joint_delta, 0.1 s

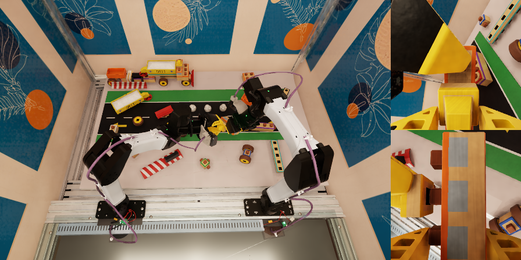R joints 16 88 85 -78 -22 -4, 266 -163 192, 2 40 -92, 37 -85 -37, 42. L joints -45 101 58 27 34 75, 288 -105 188, 18 -96 -23, -45 13 -89, 31. Camera -166 -1 943, 50 -1 -87, -1 -100 0

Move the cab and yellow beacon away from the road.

R500500500500500500458 L498505503501499500469
